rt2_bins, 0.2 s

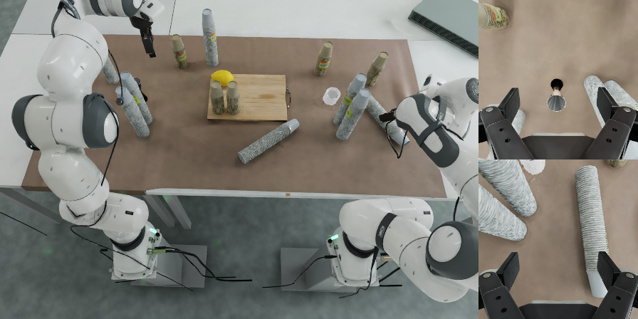R 390 -510 177, 40 19 -89, 42 -91 -1, 83. L 585 342 277, 0 0 -100, -97 -24 0, 83. Camera -272 -6 1130, 44 2 -90, 3 -100 -1

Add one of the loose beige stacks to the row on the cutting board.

0 134 119 118 129 125 132 12 147 119 120 134 129 111 13
